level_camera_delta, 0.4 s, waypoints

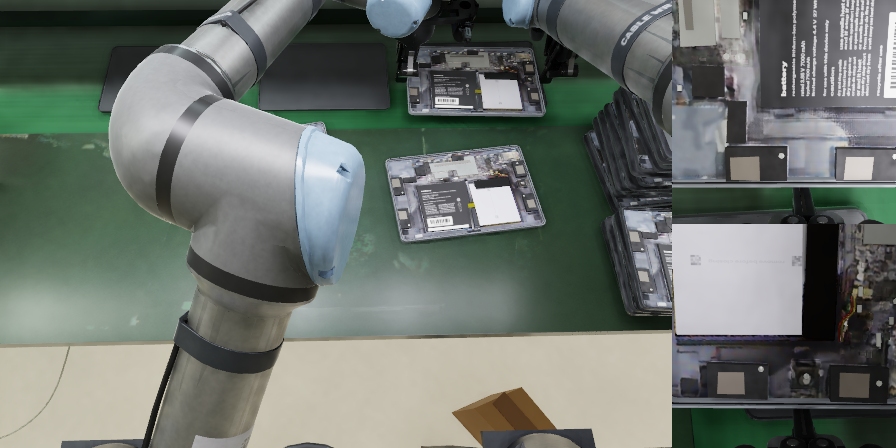R 412 702 629, 1 100 0, 2 0 100, 0. L 133 706 633, -1 100 0, -1 0 -100, 0. Camera 747, 1 91 41, 100 -1 0

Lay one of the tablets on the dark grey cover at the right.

R506501526500497501500 L514499516500497499501
